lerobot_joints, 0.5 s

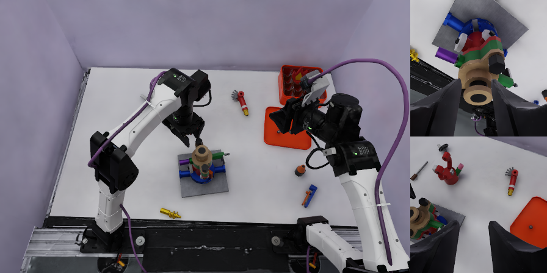R joints 7 55 66 -32 -25 0, 284 -194 340, 79 53 -31, 51 -85 -14, 34. L joints -38 115 120 -93 -5 -84, 281 57 199, 8 7 -99, 71 -70 1, 35. Camera -166 15 965, 51 0 -86, 0 -100 0
{"right_j1.pos": 6.8, "right_j2.pos": 54.9, "right_j3.pos": 66.1, "right_j4.pos": -31.7, "right_j5.pos": -25.3, "right_j6.pos": 0.4, "right_grip.pos": 39, "left_j1.pos": -38.4, "left_j2.pos": 115.5, "left_j3.pos": 119.9, "left_j4.pos": -92.8, "left_j5.pos": -5.1, "left_j6.pos": -83.8, "left_grip.pos": 40}

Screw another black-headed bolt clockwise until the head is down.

{"right_j1.pos": 6.8, "right_j2.pos": 54.9, "right_j3.pos": 66.1, "right_j4.pos": -31.7, "right_j5.pos": -25.3, "right_j6.pos": 0.4, "right_grip.pos": 39, "left_j1.pos": -39.3, "left_j2.pos": 116.6, "left_j3.pos": 120.4, "left_j4.pos": -87.6, "left_j5.pos": -7.0, "left_j6.pos": -86.2, "left_grip.pos": 41}
